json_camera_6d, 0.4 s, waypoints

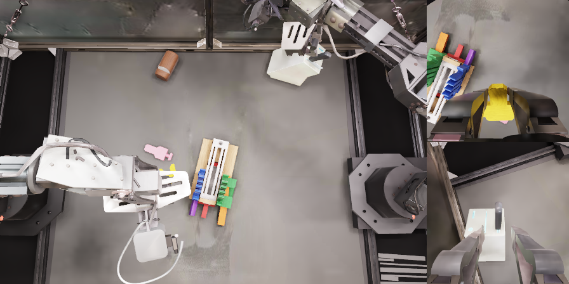R 233 -218 632, 46 29 84, -32 94 -15, 34. L -117 116 573, -4 38 92, -97 19 -12, 24. Camera 769, 2 -18 -98
{"right": {"position": [0.233, -0.218, 0.632], "rotation": [0.826, 0.197, -0.528, -0.320, 0.935, -0.152], "gripper": 0.034}, "left": {"position": [-0.117, 0.116, 0.573], "rotation": [0.221, 0.906, -0.362, -0.975, 0.190, -0.118], "gripper": 0.024}}

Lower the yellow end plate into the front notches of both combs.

{"right": {"position": [0.233, -0.218, 0.632], "rotation": [0.826, 0.197, -0.528, -0.320, 0.935, -0.152], "gripper": 0.034}, "left": {"position": [-0.044, 0.110, 0.517], "rotation": [0.025, 0.518, -0.855, -0.994, -0.076, -0.074], "gripper": 0.000}}
